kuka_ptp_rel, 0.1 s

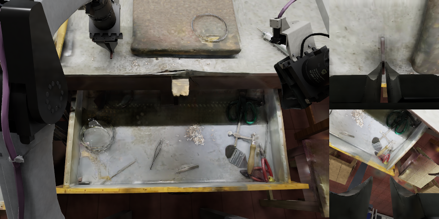R joints -5 91 67 -54 -8 -34, 291 -250 99, 21 13 -97, 50 -87 -1, 34. L joints -7 137 113 -50 -3 -7, 495 174 22, 29 2 -96, 1 -100 -2, 6. Camera 100 43 531, 37 -3 -93, -2 -100 2

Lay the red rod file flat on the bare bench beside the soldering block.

R: GRIP(34.5)
L: PTP_REL {A1 -0.01, A2 -0.09, A3 -0.03, A4 0.04, A5 0.01, A6 0.00}
L: GRIP(0.0)
